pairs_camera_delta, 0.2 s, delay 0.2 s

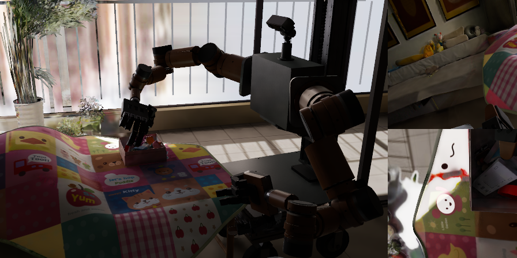R -278 48 2082, -16 88 45, 46 -34 82, 68, tips -93 -70 152, -126 -149 147, -95 -163 149, -37 -90 42, -19 -109 34. L 103 282 1393, -85 49 -17, -47 -58 67, 151, tips -95 46 167, -184 208 114, -159 232 111, -37 91 42, -19 109 34. Camera 843, 0 -94 -34

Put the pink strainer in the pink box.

R: position x=+0 y=+0 z=+0 rotation rx=-0.1 ry=+0.1 rz=+0.0 grip=+36 thumb thumb_x=+0 thumb_y=+9 thumb_z=+7 index index_x=-18 index_y=-22 index_z=+2 middle middle_x=-25 middle_y=-30 middle_z=-4 little little_x=+0 little_y=+0 little_z=+0 | L: thumb thumb_x=+1 thumb_y=+0 thumb_z=+0 index index_x=+0 index_y=+0 index_z=+0 middle middle_x=+0 middle_y=+0 middle_z=+0 ring ring_x=+0 ring_y=+0 ring_z=-1 little little_x=+0 little_y=+0 little_z=+0
